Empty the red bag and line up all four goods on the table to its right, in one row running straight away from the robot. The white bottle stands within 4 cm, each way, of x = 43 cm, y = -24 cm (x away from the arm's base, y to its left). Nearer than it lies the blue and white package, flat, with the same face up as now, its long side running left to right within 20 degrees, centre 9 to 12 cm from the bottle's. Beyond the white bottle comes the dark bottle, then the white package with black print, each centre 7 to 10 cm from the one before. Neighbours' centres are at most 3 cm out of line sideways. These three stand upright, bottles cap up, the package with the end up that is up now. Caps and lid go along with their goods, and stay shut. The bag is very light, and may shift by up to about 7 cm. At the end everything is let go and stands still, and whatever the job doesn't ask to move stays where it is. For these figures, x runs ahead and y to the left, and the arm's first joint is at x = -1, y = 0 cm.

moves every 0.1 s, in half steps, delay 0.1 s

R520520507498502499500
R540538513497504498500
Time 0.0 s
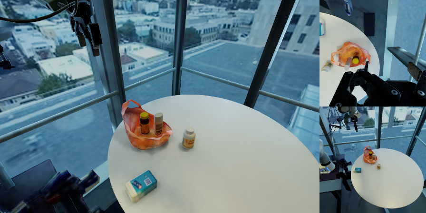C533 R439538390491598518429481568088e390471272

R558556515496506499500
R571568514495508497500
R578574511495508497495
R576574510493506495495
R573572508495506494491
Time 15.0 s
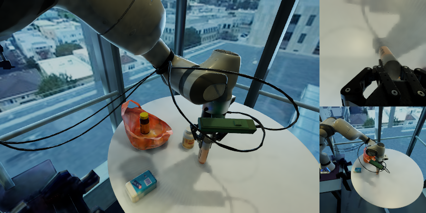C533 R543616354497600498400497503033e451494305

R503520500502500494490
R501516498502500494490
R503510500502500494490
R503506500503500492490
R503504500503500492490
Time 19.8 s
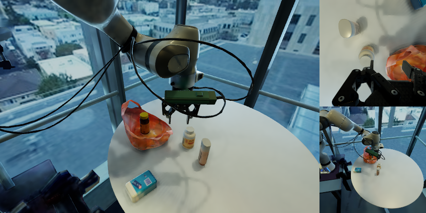C533 R517602373498600500400498501069e434483305

R426502553
R427502554
R428502552
R430502553
R430502553
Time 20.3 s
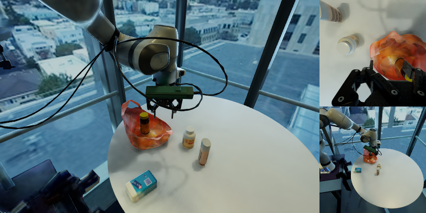C533 R501603384498600501400498501070e429481307

R432502554
R455500539
R460498535
R465498532
R465498532
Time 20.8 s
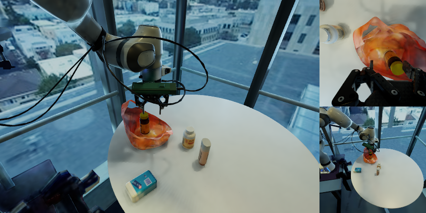C533 R490604392498600500400498501070e426481309

R474498526
R477498525
R482498522
R483498520
R486500520
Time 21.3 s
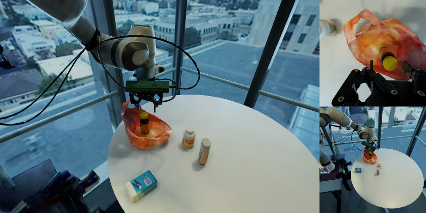C533 R484604396498600500400498501070e425481310

R486500520
R487498518
R487498518
R490498517
R495498514
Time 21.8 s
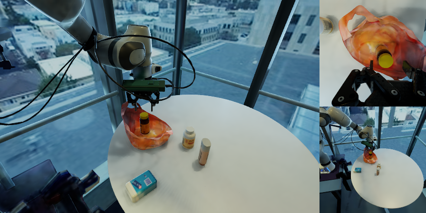C533 R482604397498600500400498501070e425481310

R499498512
R503498510
R504498508
R503500507
R503500507
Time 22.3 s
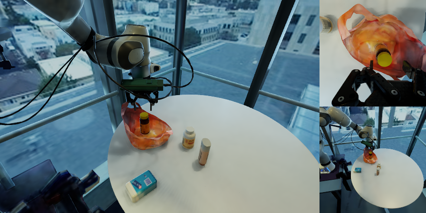C533 R481604398499600500400499502070e424481310

R504500505
R504500505
R504500505
R504500505
R504500505
R502500504
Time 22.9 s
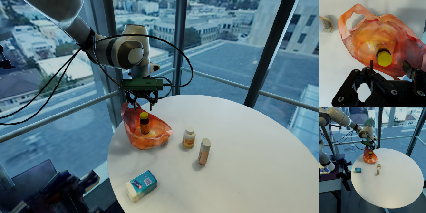C533 R481604399500600500400500503070e424481311

R502500504
R503500502
R505500503
R505500503
R511520508
R516540512
R516566512
R516586509
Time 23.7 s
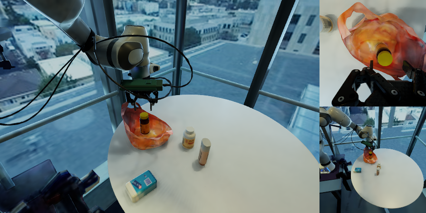C533 R481607399501600500400501503070e426482312

R514590508
R514584505
R512570504
R512556504
R507532497
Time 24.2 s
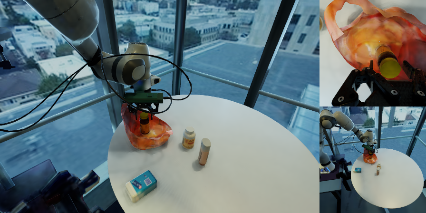C533 R481621400500600500400500502070e430486317

R502514494
R502506494
R502502494
R502502494
R503502492
R503502492498500499460
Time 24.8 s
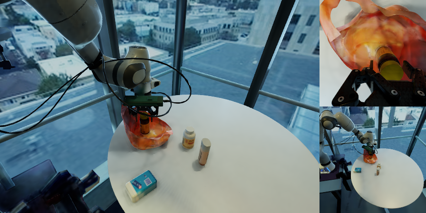C533 R481622400500600500400500503070e431487318

R503502492498500499460
R502502494498500499460
R502502494498500499460
R502502494498500499460
R502502494498500499460
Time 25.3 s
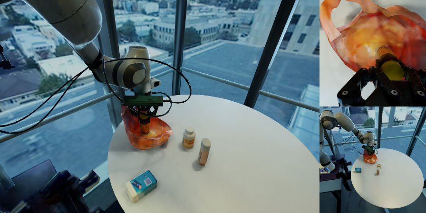C533 R481622400500600500400500502047e431487318

R502502494497500500460
R502502494
R502502494
R502502494
R502502494
R498488489
R496474485
R496450485
R493426485
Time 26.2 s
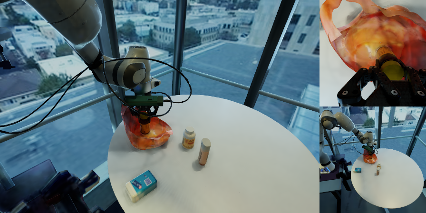C533 R482621399500600500400500503047e430486317

R491406489
R490398490
R489396492
R486400495
R486406502
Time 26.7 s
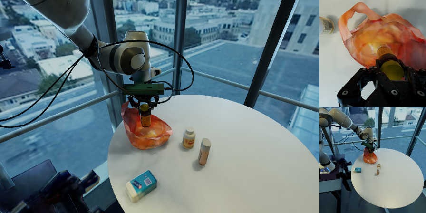C533 R483606398502600499400503503047e425482312

R489414509503498507490
R487438511503498507490
R487462508503496507490
R487482505500496507490
R485492504500496507490
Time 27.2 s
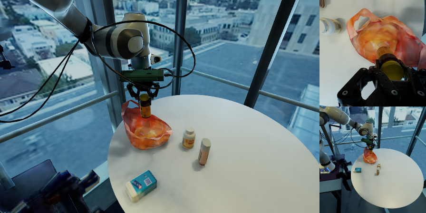C533 R483596398503600499400503504047e422479308

R485492504501496508490
R485492507501496508490
R485492507501496508490
R487492505500496507490
R487492505500496507490
R487492505501496508490
R487492508503496507490
R487492508503496507490
R488492506503496507490
R504492488503504507490
R519492467503512507490
R537494445503520507490
R546494429501526506490
R545492424501530506490
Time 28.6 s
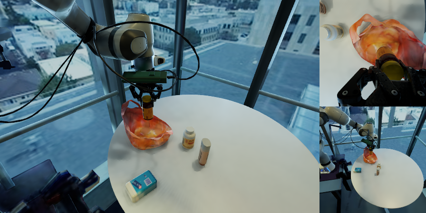C533 R488596394502600499401502510047e423479307

R541492426504530505490
R537490428504532505490
R537490428504532505490
R537492428505532503490
R537492431505530503490
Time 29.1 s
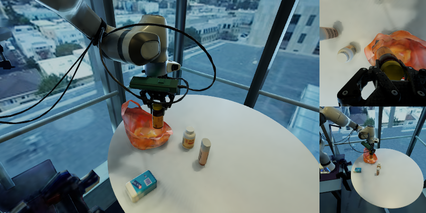C533 R499597380501600498404502529047e424478303

R537492431505530503490
R539492432506530502490
R540494433506532502490
R541494436506532502490
R543494437506532502490
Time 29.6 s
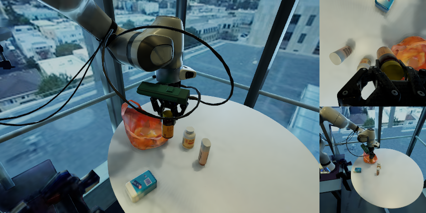C533 R510597364501600497412502548047e426477300

R543494437506532502490
R544496438506532502490
R544496438506530502490
R547498440506530502490
R549500442506530502490
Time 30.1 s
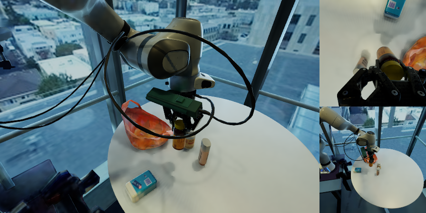C533 R520597350500600497423502564047e428478297

R553510447507530500490
R557518452507530500490
R553542467507526500490
R550562479506520502490
R537582497506514502490
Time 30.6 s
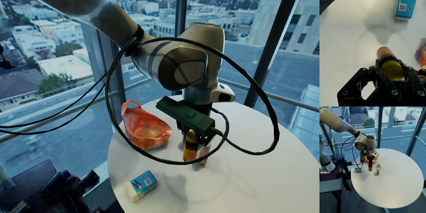C533 R527600338500600497435502576047e431479296

R527588510506508502490
R520570517504504501490
R516560519506502499490
R514550518506502499490
R513544517506502499490
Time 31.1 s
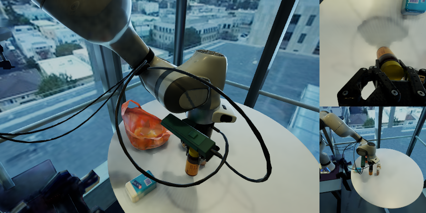C533 R530614337500600497437502577047e438483300

R510540517507502500490
R508530516507502500490
R507524515507502500490
R505522513506502499490
R503520512506502499490
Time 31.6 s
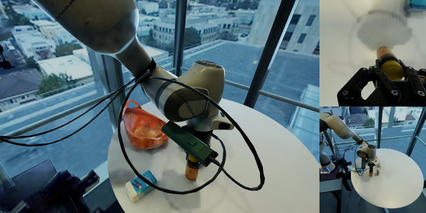C533 R530619337500600497437502578047e441485301

R501522513506502499490
R499524512507502500490
R497522510507502500490
R497516510507502500490
R499512512507500500490
